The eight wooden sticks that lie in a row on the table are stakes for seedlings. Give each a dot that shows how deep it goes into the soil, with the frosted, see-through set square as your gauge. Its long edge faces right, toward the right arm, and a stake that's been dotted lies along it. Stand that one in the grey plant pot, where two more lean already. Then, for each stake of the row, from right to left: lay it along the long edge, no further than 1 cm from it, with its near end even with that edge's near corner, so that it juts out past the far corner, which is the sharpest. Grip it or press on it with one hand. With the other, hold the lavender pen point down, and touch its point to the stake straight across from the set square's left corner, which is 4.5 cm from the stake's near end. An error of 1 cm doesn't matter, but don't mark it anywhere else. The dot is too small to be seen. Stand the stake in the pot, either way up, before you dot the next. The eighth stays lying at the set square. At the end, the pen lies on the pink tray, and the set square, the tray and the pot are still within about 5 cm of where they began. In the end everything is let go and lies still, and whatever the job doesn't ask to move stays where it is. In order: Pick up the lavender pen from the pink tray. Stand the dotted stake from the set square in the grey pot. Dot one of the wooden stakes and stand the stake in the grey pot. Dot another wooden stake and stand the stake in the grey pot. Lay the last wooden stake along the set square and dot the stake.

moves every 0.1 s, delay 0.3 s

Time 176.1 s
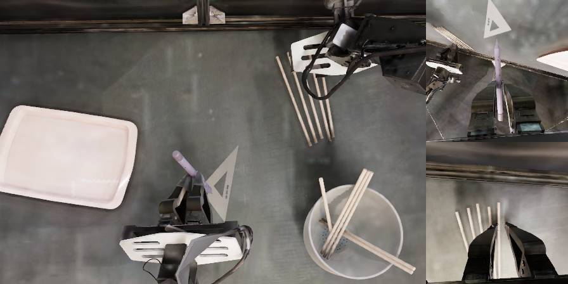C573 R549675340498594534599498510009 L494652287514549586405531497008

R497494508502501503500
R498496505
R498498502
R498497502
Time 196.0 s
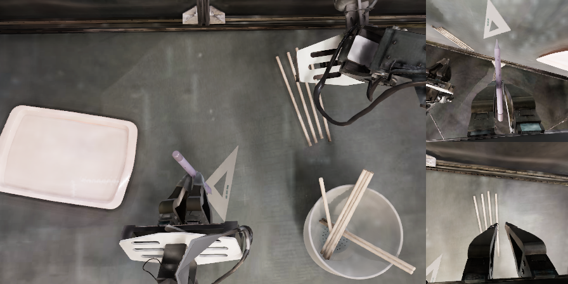C573 R546658331495591542599499514010 L494652287514549586405530498008

R495519513
R496516512
R497513511500500501500
R497511510
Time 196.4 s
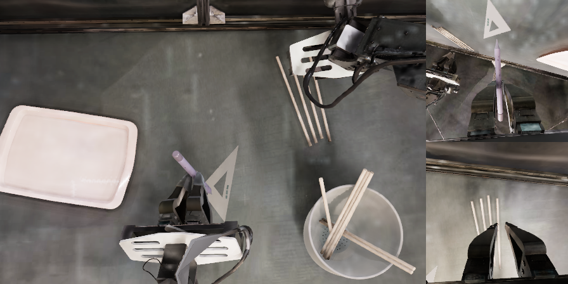C573 R545666336495593537599500514010 L494652287514549586405530498008

R497509510
R498510510
R497509510500501501500
R497509509
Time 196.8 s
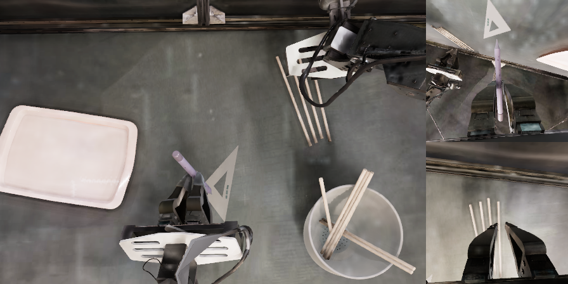C573 R545670338495593536599500515010 L494652287514549586405530498008

R497506508
R498503507
R498502506
R498502506
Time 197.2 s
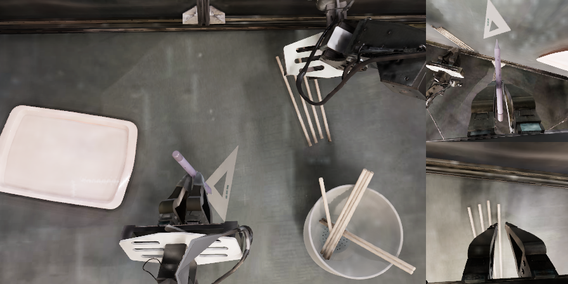C573 R545673339495593536599500514010 L494652287514549586405530498008

R497501506
R497501506
R498501504
R500502502
hold
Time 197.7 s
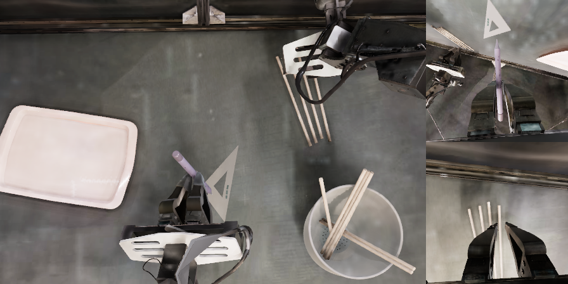C573 R544673340495593536599500514010 L494652287514549586405530498008

hold
hold
hold
hold
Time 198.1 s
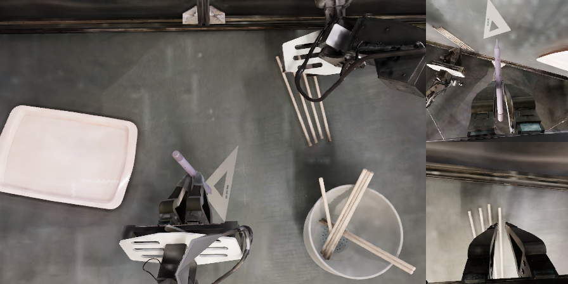C573 R544674341494593536599501514010 L494652287514549586405530498008

hold
R499501502
R499504503
R499506503
R499507502
R500508501
R500505501
R501503500
hold
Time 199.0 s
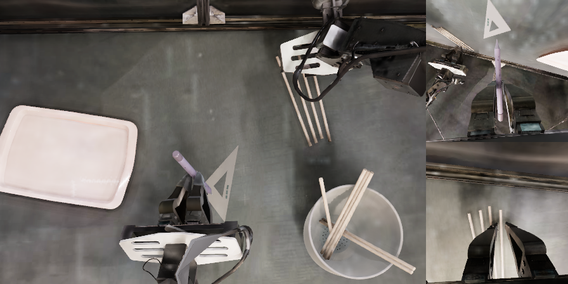C573 R544676342494593536599501514010 L494652287514549586405530498008

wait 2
R502502499
R502501499
R502501499
hold
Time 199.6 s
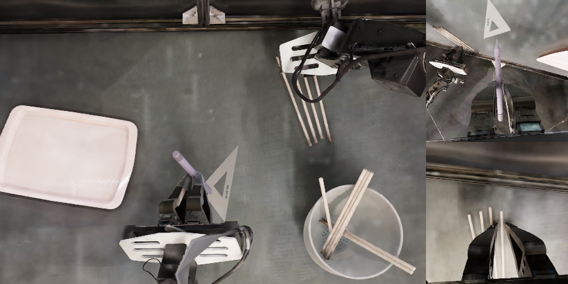C573 R543676342494593536599501514010 L494652287514549586405530498008

hold
R501501499
hold
hold
R501501499499500500490
R501500499499500500490
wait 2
R498488497
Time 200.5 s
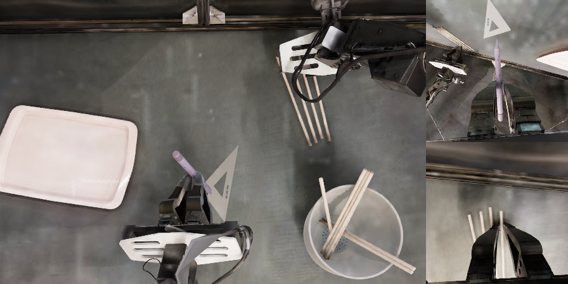C573 R543677342494593536599501514003 L494652287514549586405530498008

R496477495500501500497
R485477484501504500497
R473478477502506501497
R464482469503506502497
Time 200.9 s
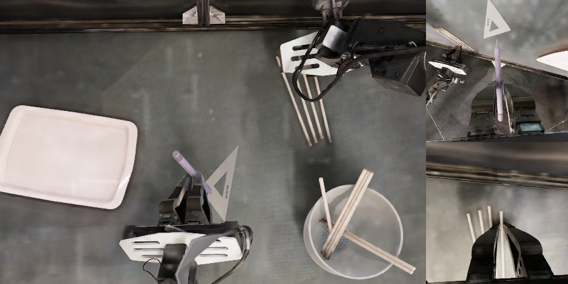C573 R544676341495594535599500513003 L494652287514549586405530498008

R463485468503506502497 L502501501
R465487469503506502497 L504502501
R466489470502506502497 L506503501
R475492478502504501497 L505503501
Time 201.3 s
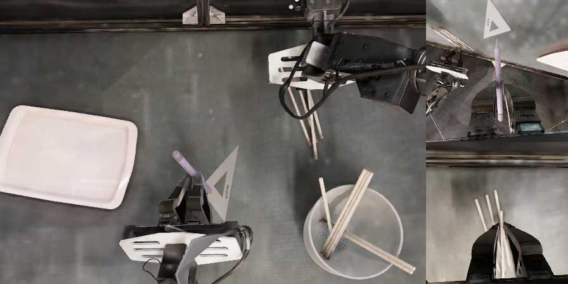C573 R540673334500594534600499504003 L494652287514549586405530498008

R475494477501504501497 L506507502
R473495474501506500497 L507509503
R472495472501506500497 L507510504
R475496474501504500497 L506509504
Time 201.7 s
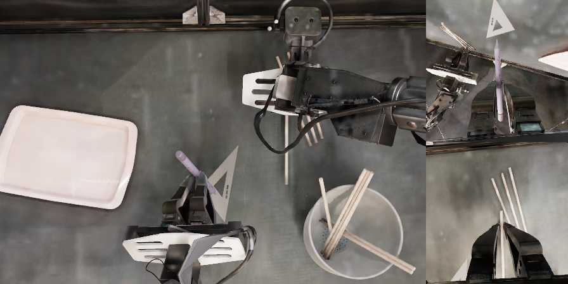C573 R530671322502593536600500493003 L495651287514549586405532498008

R478500481 L506508505
R480503487501502501497 L507508504
R482505490 L506508505
R483503491501501501497 L505507504
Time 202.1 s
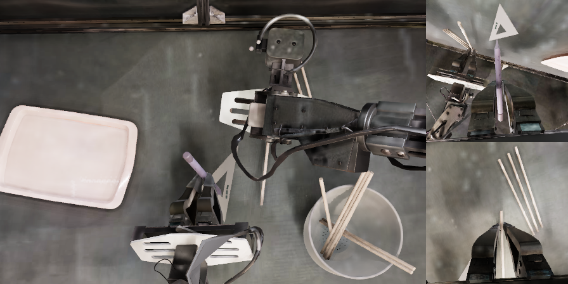C573 R523671314506593536599500485003 L497653287515550586405532498008

R485502492 L504507504
R487501493 L504506505
R487500493501500502497 L504506504
R487499494 L503506504
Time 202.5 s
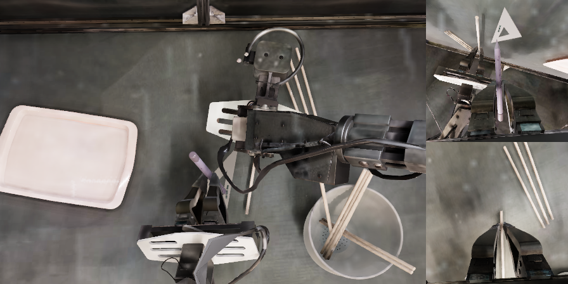C573 R519673311507593535598499482003 L499654287515550586405532498008

R487500494 L503506504
R489499494501499501497 L503506504
R491497495 L502505504
R492496496 L501505504
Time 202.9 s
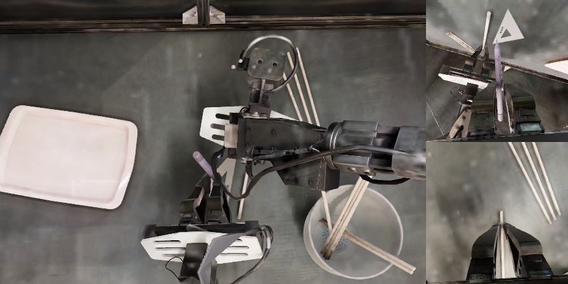C573 R517675310507593535598500480003 L500654288515550586405532498008

R493495498 L500505504
R493495497 L500505504
R494495497 L500505504
R494495497 L500503503
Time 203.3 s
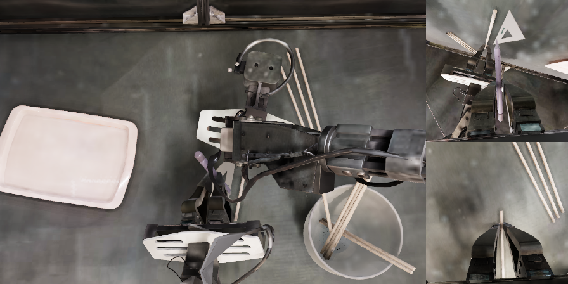C573 R516676309507593535598500480003 L501655288515550586405532498008

R494496498 L500502501
R496496499
R498498500
hold
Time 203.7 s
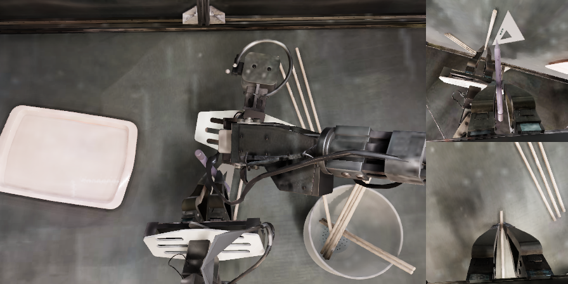C573 R515675308507593536598500481003 L501656289514549586405531498008

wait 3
R498502501
R497504500
R497506500 L502502499
R498507501 L505504499
R500507500 L505504499
R500505500 L504505499
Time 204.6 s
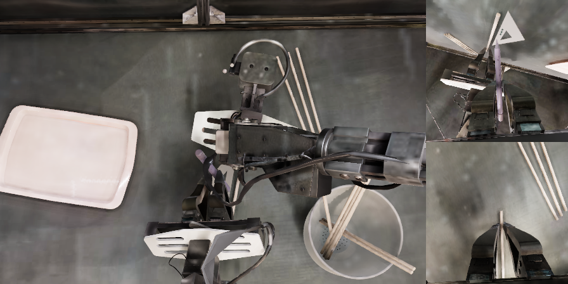C573 R514675309506593536598501481003 L501656289514549586405531498008

R500504500 L503506499
R501504500 L502504499
R501504500 L501502500
R500503500
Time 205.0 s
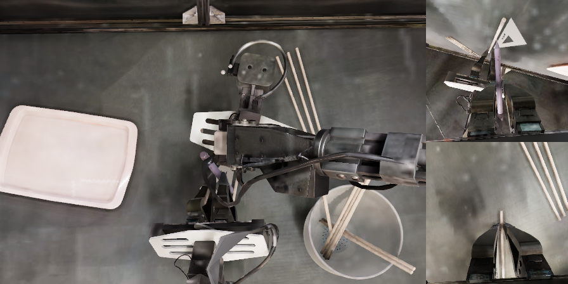C573 R513676309506593536598501481003 L502658288514549586405530498008

R501502500
hold
hold
L500502500
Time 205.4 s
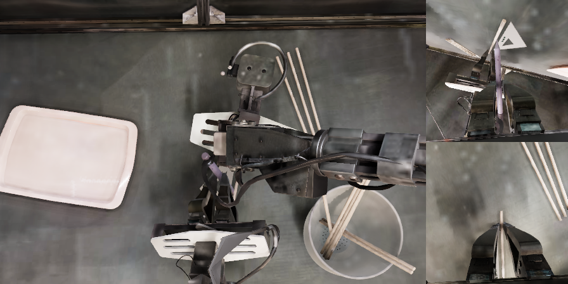C573 R514676309506593536598501481003 L502658288514549586405530498008

L500502500
L500502500
hold
L499502500
hold
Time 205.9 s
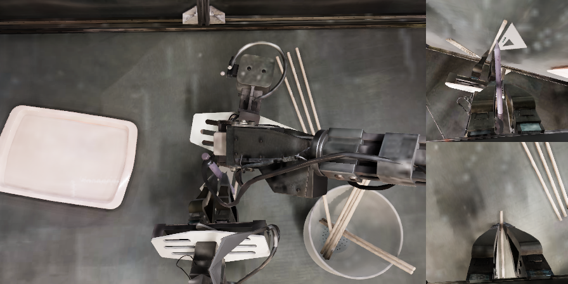C573 R513676309506593536598501481003 L503659288514549586405531498008

L499502500
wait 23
L501495499
L501489499499500498492
R504490499 L496484499500500499492
R508479500 L490479498500500500492
R508465499 L486479498
R507455498502500500497 L485482497
R507456499 L486485496
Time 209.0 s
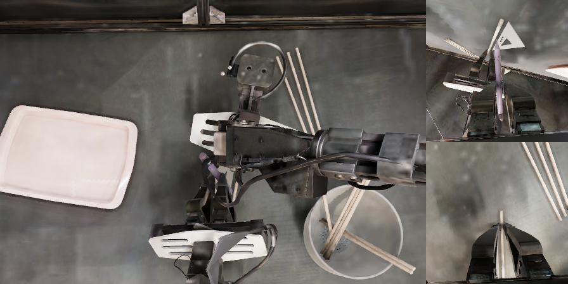C573 R514676308506593536598501481003 L501658288513550586404529497008

R506455497506501499497 L490487494500501497492
R503453494511502499497 L493489494500501497492
R501452493514501499497 L496490494500501497492
R501452491515501498497 L500490495
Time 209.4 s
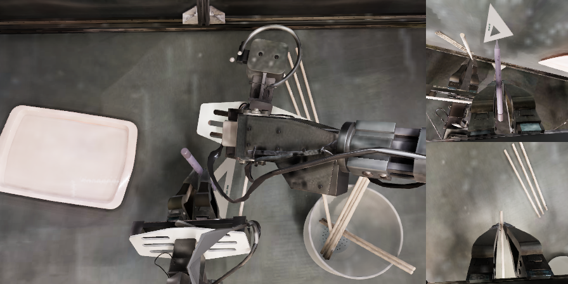C573 R517664308509592537598499480003 L495655289511550586404528497008

R503451492517501498497 L502491496500501497492
R503455494515501498497 L503492496
R505457493516502498497 L503492496
R508456491517502498497 L504491495
